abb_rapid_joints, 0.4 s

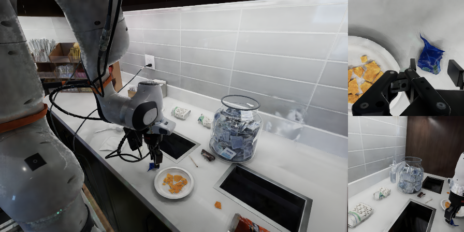R joints 8 1 8 -162 -2 164 38, 347 101 31, -1 -1 -100, 34 94 -1, 50. Camera 26 -349 550, 61 63 -48, 72 -70 -1
MoveAbsJ [7.6,1.1,8.4,-162.4,-2.1,163.7,37.6], vmax, fine, tool0;
g_MoveTo 50.4;

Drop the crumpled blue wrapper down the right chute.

MoveAbsJ [7.3,5.9,7.7,-161.7,-4.2,168.5,39.2], vmax, fine, tool0;
